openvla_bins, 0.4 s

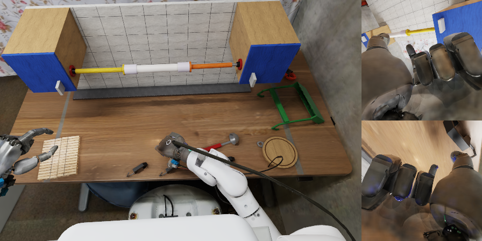R -55 149 887, -2 44 90, 50 78 -37, 34, tips -47 -143 241, -43 -185 240, -19 -147 138, 2 -150 134, 22 -156 126. L -388 59 686, 58 -31 75, -19 -95 -25, 35, tips -74 145 226, -73 190 227, -35 155 128, -17 158 123, 1 165 116. Camera 903, 0 -52 -85

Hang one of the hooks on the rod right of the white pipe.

130 138 123 120 133 122 100 128 128 128 128 128 128 128 128 128 128 128 128 128 128 128 128 128 128 128 128 128 101 128 128 128 128 128 128 128 128 128 128 128 128 128 128 128
